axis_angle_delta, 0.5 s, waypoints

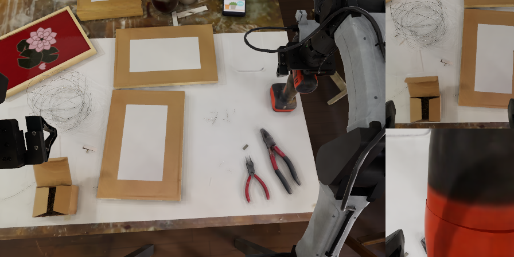R 468 -278 147, 14 1 -99, -5 -100 -2, 78. L 277 277 308, 47 -1 -88, 0 -100 1, 98. Camera 132 0 702, 34 -2 -94, -5 -100 0

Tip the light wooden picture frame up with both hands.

right position: -1.2 0.1 7.0; rotation: -0.22 -0.97 -0.06 8.2; gripper: 7.9
left position: 0.0 0.0 0.0
